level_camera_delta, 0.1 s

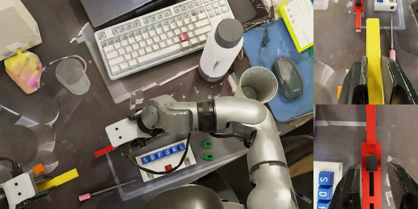R -67 939 112, -45 87 -21, -41 1 91, 29. L -235 880 3, 73 61 31, 40 -2 -92, 18. Camera 984, 0 98 20, 100 0 0

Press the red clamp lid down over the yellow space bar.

R500505499500500500501 L500500500500500500485
